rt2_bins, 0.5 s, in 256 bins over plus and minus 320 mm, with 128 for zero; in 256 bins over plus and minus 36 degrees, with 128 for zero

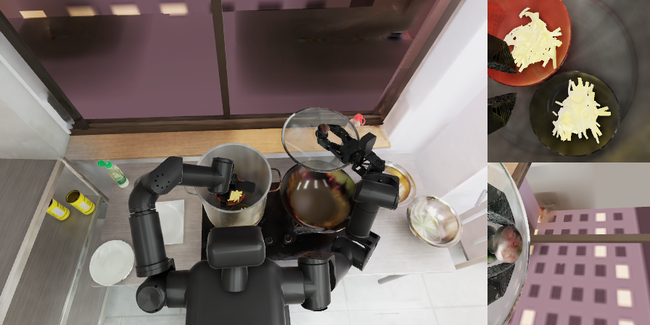R 556 -351 622, 84 54 -12, 54 -84 0, 46. L 418 47 271, 1 2 -100, -97 23 -1, 27. Camera -111 -30 1524, 51 -1 -86, -4 -100 -1

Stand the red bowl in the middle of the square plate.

0 128 128 128 128 128 128 252 128 128 127 129 128 129 180
